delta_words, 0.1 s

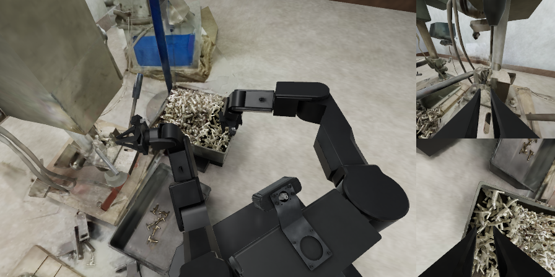R 86 802 580, -16 97 -16, -99 -15 3, 29. L -295 586 388, -100 6 -8, -8 0 100, 17. Camera 1146, 0 83 56, 100 0 0

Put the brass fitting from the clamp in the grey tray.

R down 6 tipaway 0 open 1 L left 3 away 1 tipaway 0 open 1
